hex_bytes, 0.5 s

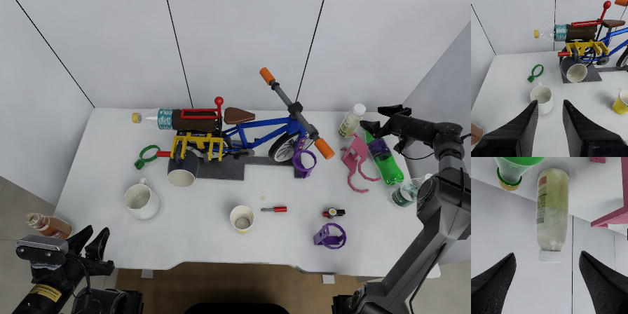R 437 704 540, -48 52 71, -80 7 -59, 77. L -296 557 134, 13 48 87, 99 0 -14, 29. Camera 850, -1 87 49, 100 1 0

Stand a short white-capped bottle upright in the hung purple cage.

8207EE8587F1808819398800800800800800800B3F
